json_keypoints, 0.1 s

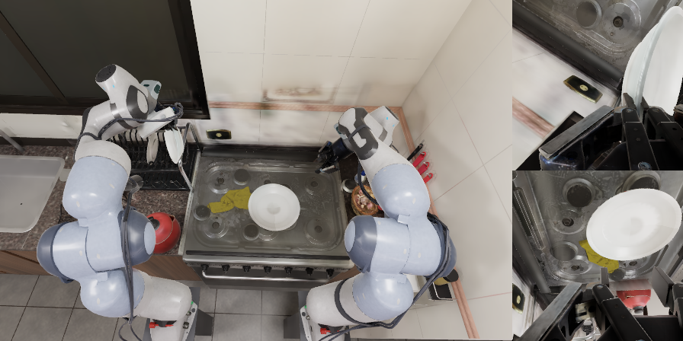R 510 -258 322, -10 54 -84, -99 -3 10, 48. L 593 322 427, 22 -29 -93, -44 82 -36, 7. Camera -95 -1 1251, 53 -1 -85, 3 -100 3
{"right": {"points": [521.7, -322.1, 422.9, 544.1, -256.5, 319.2, 476.1, -258.5, 325.8]}, "left": {"points": [566.2, 356.9, 539.1, 586.5, 332.9, 422.5, 598.7, 310.4, 432.5]}}

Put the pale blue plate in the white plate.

{"right": {"points": [521.7, -322.3, 422.8, 544.0, -256.8, 319.0, 476.1, -258.8, 325.6]}, "left": {"points": [554.3, 316.8, 548.1, 566.2, 304.8, 428.9, 579.3, 290.2, 433.4]}}
